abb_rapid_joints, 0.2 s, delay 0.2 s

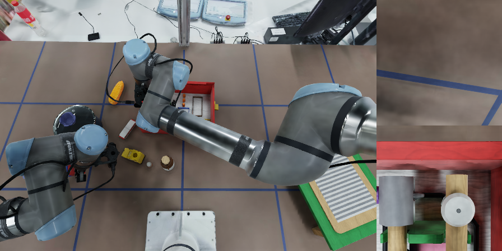R joints 34 -12 40 -79 112 -113, 567 121 84, 0 0 -100, 5 100 0, 23. L joints -24 -107 -119 -52 -101 14, 282 388 101, -12 56 -82, -98 -20 0, 50. Camera 188 -20 788, 36 -1 -93, 0 -100 1
T_ROB_R: MoveAbsJ [33.7,-11.8,39.6,-78.8,112.1,-112.6], vmax, fine, tool0;
T_ROB_R: g_MoveTo 22.8;
T_ROB_L: MoveAbsJ [-23.7,-107.2,-119.3,-52.2,-101.1,13.6], vmax, fine, tool0;
T_ROB_L: g_MoveTo 49.5;

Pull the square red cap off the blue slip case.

T_ROB_R: MoveAbsJ [33.4,-11.3,37.2,-76.9,111.9,-112.3], vmax, fine, tool0;
T_ROB_R: g_MoveTo 0.0;
T_ROB_L: g_MoveTo 9.8;
